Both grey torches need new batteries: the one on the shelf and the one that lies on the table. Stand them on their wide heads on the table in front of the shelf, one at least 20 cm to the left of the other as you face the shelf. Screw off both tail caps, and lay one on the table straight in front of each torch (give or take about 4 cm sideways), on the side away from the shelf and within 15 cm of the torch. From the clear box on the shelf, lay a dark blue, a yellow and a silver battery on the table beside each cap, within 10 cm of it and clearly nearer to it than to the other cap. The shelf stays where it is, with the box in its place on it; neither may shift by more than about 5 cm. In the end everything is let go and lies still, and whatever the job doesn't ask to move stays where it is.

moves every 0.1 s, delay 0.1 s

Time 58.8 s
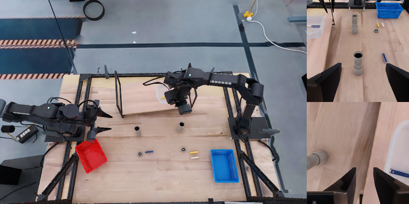C564 R523724357479598493471501596019 L448704323588546504503502400053

R479506552502496506500
R485505536502497504500
R490502524501498503500
R495501509
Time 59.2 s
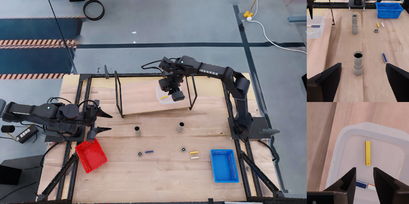C564 R516727374474596493467498594019 L448704323588546504503502400053

R498500502
hold
hold
hold
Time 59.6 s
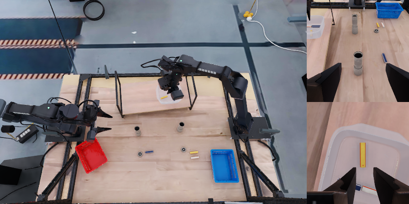C564 R515727376473596492466498594019 L448704323588546504503502400053

hold
R499505500
R496511499
R494521498
R492527498
R493526497
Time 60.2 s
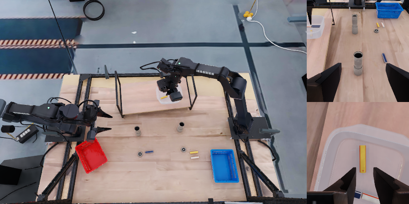C564 R513733375473596493466498594019 L448704323588546504503502400053

R494519498
R496513499
R497509499
R499505499500500500481
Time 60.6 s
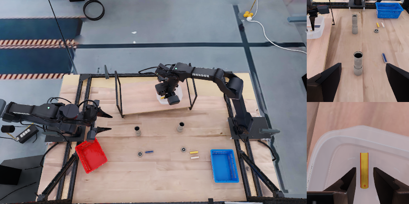C564 R511740375473596493466498594019 L448704323588546504503502400053

R500502499500500500481
R500500500500500499491
R500500500500500500492
R500501500500500500492
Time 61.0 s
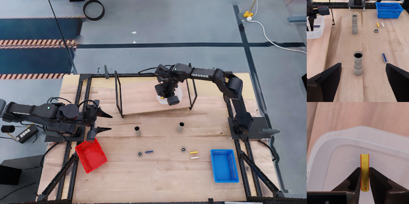C564 R511741375473596493466498594009 L448704323588546504503502400053

hold
hold
hold
R502494500
R505487501
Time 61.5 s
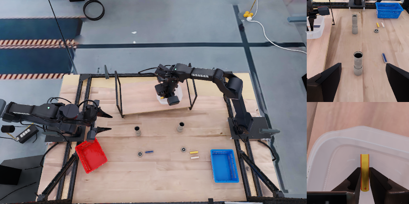C564 R511741374473596493466498594009 L448704323588546504503502400053

R508472500
R510462499
R507464481500501499492
R502471466500502499492
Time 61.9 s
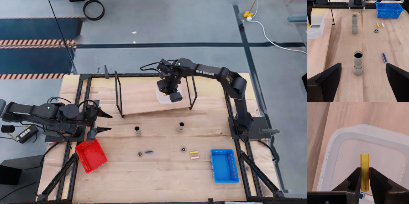C564 R514730374474596493466498594009 L448704323588546504503502400053

R497480445499504498492
R494485437500505498492
R493490430500505499492
R493493430499505500492
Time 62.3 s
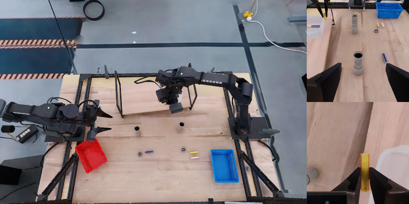C564 R513722352476597494471498596009 L448704323588546504503502400053

R494496430499506500492
R494496430500507500492
R490502434499506501492
R486508438499505501492
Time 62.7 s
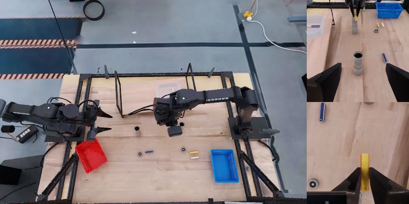C564 R510720324475597497479498598009 L448704323588546504503502400053

R476523447499505501492
R469534454499505502492
R465541460499505502492
R464542461499504502492
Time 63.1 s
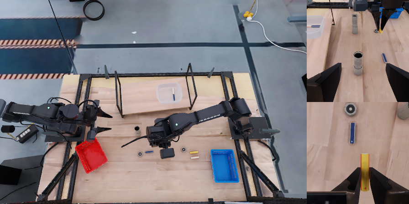C564 R501731303474596498486499599009 L448704323588546504503502400053

R470540467499503502492
R476539475499503502492
R486530487
R494523495
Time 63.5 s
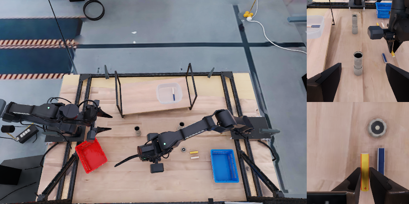C564 R491748291472596498490499600009 L448704323588546504503502400053

R498512499
R500506499
hold
hold
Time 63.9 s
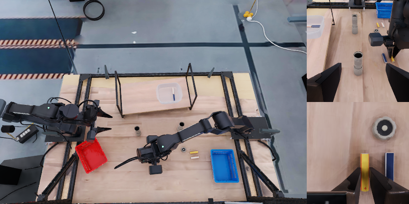C564 R490752291471596498491499600009 L448704323588546504503502400053

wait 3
R500500500500499500514
R500500500500500500511
R502495502500501499508
R505489503
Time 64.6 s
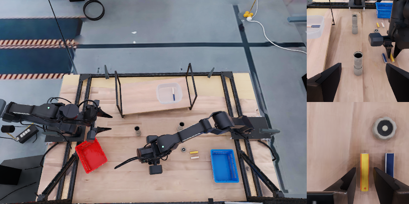C564 R490752291471596498491499600019 L448704323588546504503502400053

R510478515499508499500
R514470525499514499500
R518465540498522498500
R521464547497527497500
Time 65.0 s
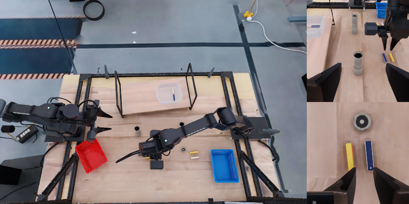C564 R494743298473596501504500600019 L448704323588546504503502400053

R523469554497531496524
R524474557497533496524
R525483560497535497515
R525490561497536497500
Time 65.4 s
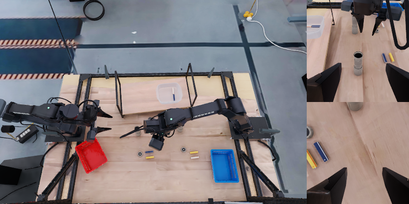C564 R502731320479597509546502589042 L448704323588546504503502400053

R526495563497536497500
R527496564497537497500
R527496563497537498500
R526496563498537498500
